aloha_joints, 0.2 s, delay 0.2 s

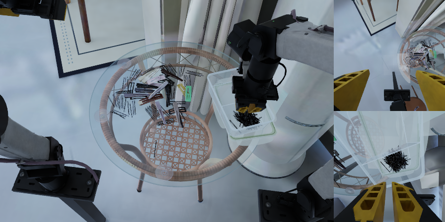R joints 34 92 68 -68 0 32, 221 -159 101, -3 -2 -100, 5 -100 2, 10. L joints 13 77 98 -85 7 13, 273 349 310, 46 -2 -89, -3 -100 1, 94. Camera -199 1 695, 54 7 -84, 12 -99 0
[0.220, 1.346, 1.714, -1.479, 0.131, 0.219, 1.00, 0.596, 1.603, 1.186, -1.193, 0.005, 0.552, 0.10]

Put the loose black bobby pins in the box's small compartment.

[0.220, 1.346, 1.714, -1.479, 0.131, 0.219, 1.00, 0.847, 1.674, 1.286, -1.199, 0.004, 0.828, 0.23]
